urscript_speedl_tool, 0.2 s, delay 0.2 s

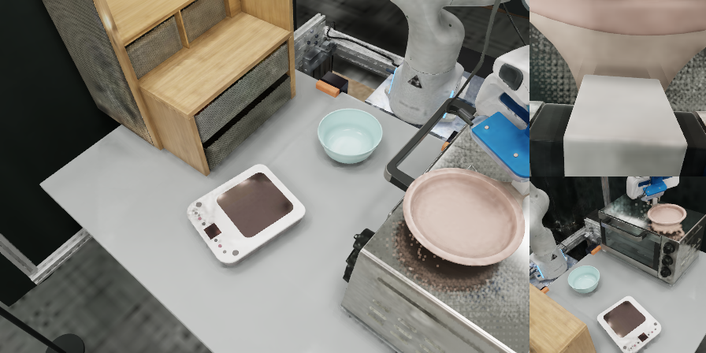R 281 444 319, 0 100 0, -39 0 92, 20. Camera 715, -6 79 61, 100 8 0

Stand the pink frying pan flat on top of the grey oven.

speedl(in_tool([-0.006, -0.002, 0.031, 0.00, 0.00, 0.00]), a=5)
rq_move(255)
